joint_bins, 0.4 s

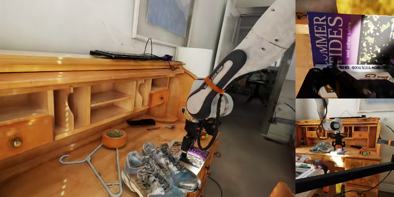R joints -19 35 -4 -118 7 154 -29, 543 -239 35, 2 0 -100, 0 100 0, 83. Camera 362 466 456, 50 -83 -26, -84 -54 10

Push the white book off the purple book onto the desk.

126 128 130 128 126 128 129 254
